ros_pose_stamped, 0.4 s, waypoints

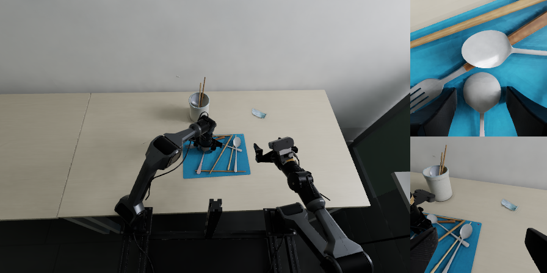R 252 -233 245, 87 23 -44, 26 -97 1, 100. L 345 15 15, -2 0 -100, -23 -97 0, 58. Camera -188 39 1046, 51 -2 -86, 0 -100 2
right_pose: {position: {x: 0.2515, y: -0.2326, z: 0.2452}, orientation: {x: -0.840, y: -0.113, z: -0.527, w: 0.068}}
right_gripper: {position: 0.0997}
left_pose: {position: {x: 0.3454, y: 0.0147, z: 0.0151}, orientation: {x: -0.993, y: 0.118, z: 0.008, w: 0.002}}
left_gripper: {position: 0.0580}

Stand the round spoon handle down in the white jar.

right_pose: {position: {x: 0.2513, y: -0.2331, z: 0.2447}, orientation: {x: -0.840, y: -0.112, z: -0.526, w: 0.067}}
right_gripper: {position: 0.0998}
left_pose: {position: {x: 0.3460, y: 0.0142, z: 0.0155}, orientation: {x: -0.993, y: 0.118, z: 0.002, w: -0.002}}
left_gripper: {position: 0.0183}
